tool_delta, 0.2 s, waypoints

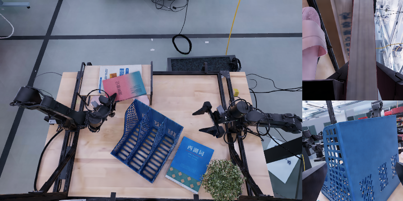R 188 824 272, -97 -9 -21, -23 19 96, 80. L -218 868 434, 45 8 89, 5 -100 6, 23. Camera 1041, -3 91 42, 100 3 0

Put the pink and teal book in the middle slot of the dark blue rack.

R500500500 L499505500500500500477
